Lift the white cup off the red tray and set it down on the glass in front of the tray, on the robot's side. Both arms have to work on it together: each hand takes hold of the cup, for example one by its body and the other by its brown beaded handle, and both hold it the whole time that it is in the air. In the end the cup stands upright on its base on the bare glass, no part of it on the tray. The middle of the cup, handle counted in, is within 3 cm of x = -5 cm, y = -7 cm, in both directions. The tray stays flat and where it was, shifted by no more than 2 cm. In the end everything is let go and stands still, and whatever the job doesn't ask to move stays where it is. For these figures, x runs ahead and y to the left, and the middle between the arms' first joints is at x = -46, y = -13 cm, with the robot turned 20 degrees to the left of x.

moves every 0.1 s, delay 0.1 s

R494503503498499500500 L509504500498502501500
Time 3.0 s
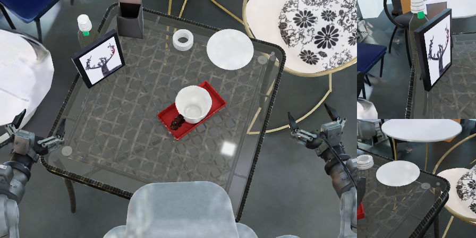C567 R582790383474527593596502526101e593799226 L414788379523527594597504475101e407799224

R487507505495498499500 L517508500497503501500
R478509508493497499489e531486512 L528512500496505502490e477483500
R473510510492496499489e538482516 L534515500494507503490e469478502
R471514509491495498492 L538519498493508503492
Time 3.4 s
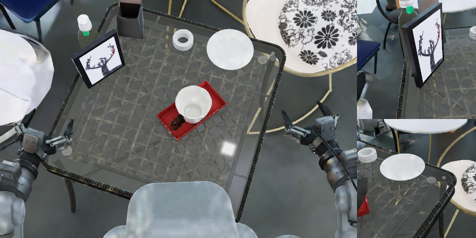C567 R577793385473534590596503528096e599796230 L421791379526532591596504471096e402796225

R473512509491495499490 L537518499494507502490
R472510510491495499492e540477530 L537516500494507502492e467481516
R473511511492495498494e548464533 L537515501494508503495e461476521
R483510506495497498500 L524512498496506503500
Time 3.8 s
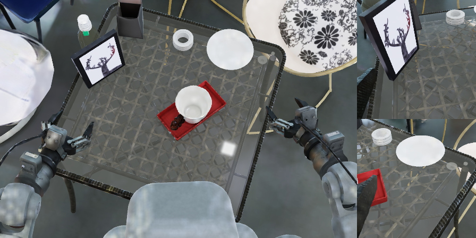C567 R566798389468546583594506533085e613790241 L434798380533541585592505462084e391790229

R484511505494497499492 L523511499496505502492
R479512508492497500492e530472536 L529513500495505502492e472483526
R476512511491496498494e534465546 L537514500494507502494e466478535
R485509506494497498500 L524510498496506502500
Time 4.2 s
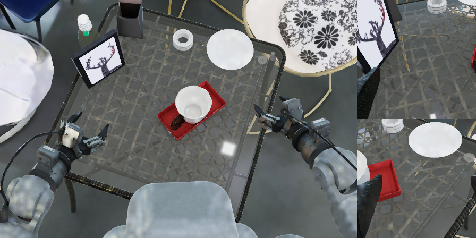C567 R558803392465554577593508536077e625779253 L445803380538548579589505455077e381784238

R485508507495497498492 L523510499496505502493
R480512508492497499492e520466542 L529514500495506502493e478485537
R476512511491496499494e519464551 L536515500494507502495e476483547
R488509507495498498500 L520511500496505503500
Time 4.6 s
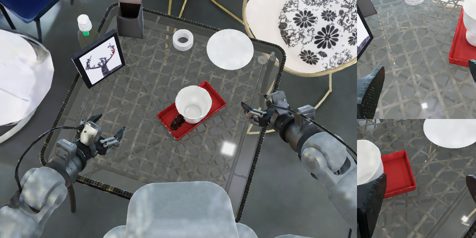C567 R550807395462562569591511539070e632770268 L456808379542554573585503448070e373780250

R486508507495498498492 L522510500497505502492
R480511509492497498492e501492540 L528514501495505502492e494499539
R475510513492496499494e501481549 L535516501494507502494e490490552
R488505510496497499500 L520510501497505503500
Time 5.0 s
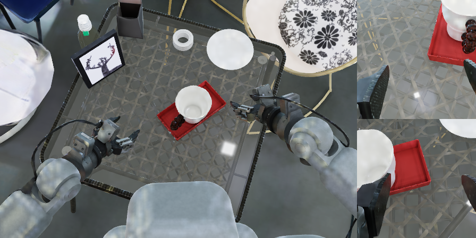C567 R541812398461570559589515542062e633765284 L468814379547561564580502440062e369778266

R488506509495498499492 L519510501497504502492
R484509508493498499492 L524512501495505502493e497491541
R482508510494497498494 L526512501495505502495e498487545
R487507509496497498500 L519509502497504503500
